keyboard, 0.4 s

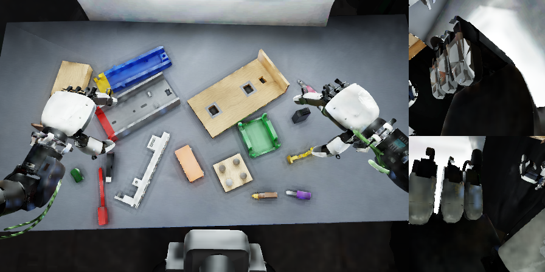R 227 745 257, -80 59 -8, 31 31 -90, 100, tips 33 135 69, 34 8 81, 25 72 4, 39 72 -9, 54 69 -26. L -238 743 263, 78 61 11, 10 -30 95, 78, tips 24 -121 72, 29 -20 76, 17 -69 6, 32 -69 -7, 46 -70 -20. Camera 867, -2 96 29, 100 2 0

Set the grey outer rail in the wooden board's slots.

L> d8 f20 w8 k9 q12 l6 x42 thumb 4 16 -1 index 2 -15 -3
